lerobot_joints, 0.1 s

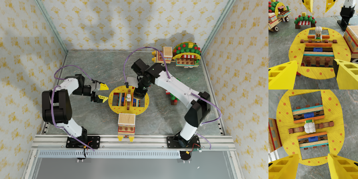R joints 44 99 96 -71 -10 -32, 245 -21 198, 6 32 -95, 98 -21 -1, 48. L joints 8 96 56 -63 74 103, 259 166 156, 2 -96 -27, -100 -2 1, 60. Camera -165 3 954, 49 -1 -87, 0 -100 1
{"right_j1.pos": 44.0, "right_j2.pos": 99.1, "right_j3.pos": 96.0, "right_j4.pos": -71.2, "right_j5.pos": -10.4, "right_j6.pos": -31.6, "right_grip.pos": 51, "left_j1.pos": 8.1, "left_j2.pos": 95.9, "left_j3.pos": 56.1, "left_j4.pos": -63.0, "left_j5.pos": 74.3, "left_j6.pos": 102.6, "left_grip.pos": 64}

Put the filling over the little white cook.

{"right_j1.pos": 39.1, "right_j2.pos": 90.9, "right_j3.pos": 87.2, "right_j4.pos": -61.7, "right_j5.pos": -14.8, "right_j6.pos": -28.8, "right_grip.pos": 51, "left_j1.pos": 8.1, "left_j2.pos": 95.9, "left_j3.pos": 56.1, "left_j4.pos": -63.0, "left_j5.pos": 74.3, "left_j6.pos": 102.6, "left_grip.pos": 64}
